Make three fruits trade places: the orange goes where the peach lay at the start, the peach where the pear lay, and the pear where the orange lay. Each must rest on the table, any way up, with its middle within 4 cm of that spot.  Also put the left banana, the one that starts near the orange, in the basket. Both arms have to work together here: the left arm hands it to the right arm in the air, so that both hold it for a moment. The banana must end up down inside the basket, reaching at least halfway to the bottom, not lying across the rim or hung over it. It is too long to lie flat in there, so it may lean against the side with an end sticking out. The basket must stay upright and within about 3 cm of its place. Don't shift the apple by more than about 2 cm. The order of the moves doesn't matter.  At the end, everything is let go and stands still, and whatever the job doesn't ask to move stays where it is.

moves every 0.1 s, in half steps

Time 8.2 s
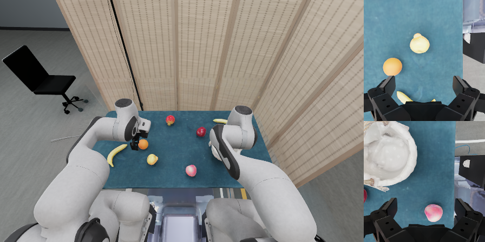C551 R567699355499600500495500400085e563614237 L444697362499600502492501400085e437613244

R481524497 L494524516
R461546493 L488548532
R433578490500498500500 L477580555
R424590493 L474592567
R419594492500498500500 L473596571
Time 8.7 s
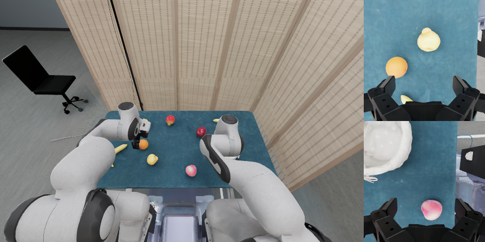C551 R554715353499600500497500400085e563612241 L439714373499600501492501400085e438608261

R421594491 L474594569498502499500
R421592491500498500500 L474592569
R421592491 L473592571
R422590493500498500500 L476590568
R426586494 L477586564
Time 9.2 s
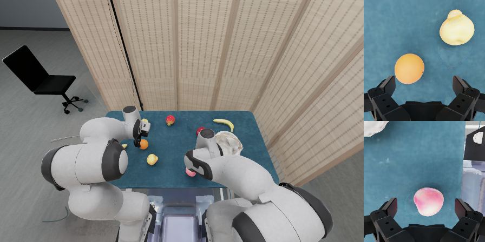C551 R534738350500600499499499400085e561607258 L433739390500600500491500400085e438607293

R439570495 L480568552
R451556496502498500500 L484554543
R468534498 L490532527
R479524497 L492522518
R492510500 L496510507
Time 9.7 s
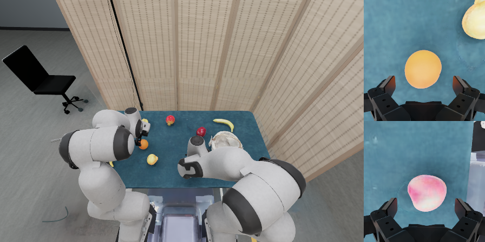C551 R524749348500600500500500400085e557606273 L430750398500600500491500400085e439611309

R497502503 L499504504
hold
hold
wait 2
R501538496 L500536502
R502576493 L500572502
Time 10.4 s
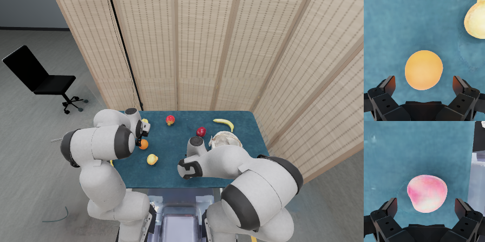C551 R524754348500600500500500400085e557606277 L430754398500600500491500400085e439612312

R501592496 L500590502
R501578504 L499576504
R500542508 L499538504
R499528504 L499524502
R500510502500500500460 L500508502500500498460
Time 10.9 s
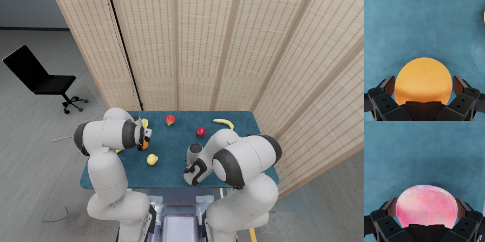C551 R525768348500600500500500400083e555610300 L430768398500600500491500400083e439619324

R498500500500500500460 L500502502500500498460
R498496500500500500460 L498498500500500500460
R500498498500500500460 L498498499500500500460
R502498500500500500460 L500500498500500500460
R502498500500500500460 L500498500500500500460
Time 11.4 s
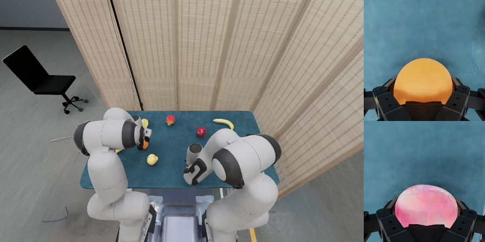C551 R524768348500600500500500400075e555610298 L430768398500600500491500400068e439618323

L500498500500500500460
R500464500500496500490 L503464497
R500430500500494500490 L509432494
R508390500500488500490 L534408479
R514382497500480500490 L556416467
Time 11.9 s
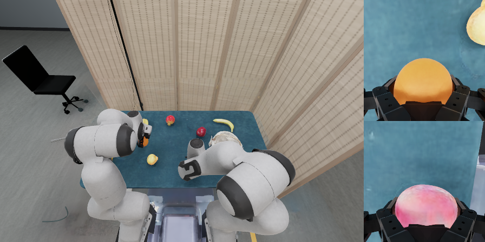C551 R525752348500600500508500400075e555607277 L435754396501600500491500400068e439613312

R537394501498480500490 L587450451
R559410506498482500490 L603472443500498500490
R585434509498482500490 L614492436
R600446514500480500490 L614498438
R617462513500480500490 L613502440500498502490
